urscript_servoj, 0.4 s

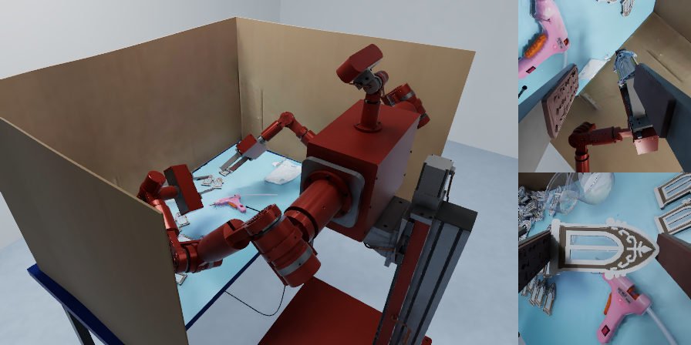R joints 136 -94 -91 -73 36 82 9, 548 -89 124, 48 63 -62, 21 -76 -62, 79. L joints -131 -90 120 -63 -79 67 -64, 535 42 133, 6 -92 -39, 67 -25 70, 44. Camera -256 804 924, 49 -67 -56, -81 -59 0
servoj([2.3733, -1.6345, -1.5956, -1.2770, 0.6289, 1.4307, 0.1563]) # right
rq_move(41) # right
servoj([-2.2922, -1.5638, 2.0963, -1.1055, -1.3835, 1.1668, -1.1092]) # left
rq_move(136) # left

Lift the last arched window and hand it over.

servoj([2.4424, -1.6303, -1.6841, -1.2819, 0.4724, 1.5031, 0.2776]) # right
rq_move(71) # right
servoj([-2.3882, -1.5664, 2.1696, -1.0255, -1.3161, 1.2231, -0.9995]) # left
rq_move(140) # left
